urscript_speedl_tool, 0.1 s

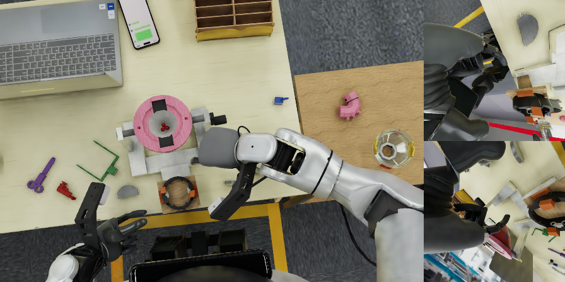R 8 1100 161, -8 100 -4, -85 -5 53, 94, tips 82 40 135, 80 154 144, 46 91 76, 21 106 83, 1 113 79. L -158 1148 51, 97 8 22, 13 -96 -23, 99, tips 69 -54 120, 64 -175 124, 32 -104 59, 13 -114 66, -8 -116 61. Camera 1233, 0 98 20, 100 0 0

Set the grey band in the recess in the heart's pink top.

speedl(in_tool([-0.209, -0.089, 0.092, -0.03, 0.07, 0.42]), a=5) # right
rq_move(1) # right
set_thumb([0.002, -0.009, -0.002]) # right
set_index([0.000, 0.000, 0.000]) # right
set_middle([0.000, 0.000, 0.000]) # right
set_ring([0.000, 0.000, 0.000]) # right
set_little([0.000, 0.000, 0.000]) # right
speedl(in_tool([0.000, 0.000, 0.000, 0.00, 0.00, 0.00]), a=5) # left
rq_move(18) # left
set_thumb([0.000, 0.000, 0.000]) # left
set_index([0.000, 0.000, 0.000]) # left
set_middle([0.000, 0.000, 0.000]) # left
set_ring([0.000, 0.000, 0.000]) # left
set_little([0.000, 0.000, 0.000]) # left
